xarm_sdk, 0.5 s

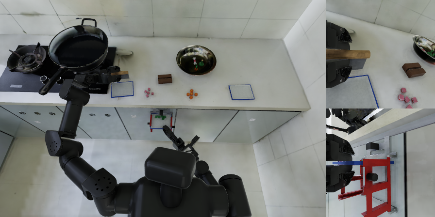R 419 27 -136, 77 64 0, -1 1 -100, 7. L 684 317 89, 65 -52 -56, -69 -10 -71, 20. Camera -13 26 961, 47 1 -88, 3 -100 0
right.set_servo_cartesian([418.7, 27.1, -135.6, -90.0, 0.5, -50.2])
right.set_gripper_position(73)
left.set_servo_cartesian([684.0, 317.0, 89.3, -128.0, -25.0, -110.6])
left.set_gripper_position(205)

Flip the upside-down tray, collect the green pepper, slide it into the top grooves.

right.set_servo_cartesian([421.5, 28.2, -136.7, -90.1, 0.3, -49.9])
right.set_gripper_position(215)
left.set_servo_cartesian([683.5, 316.4, 81.2, -127.9, -25.0, -110.6])
left.set_gripper_position(65)
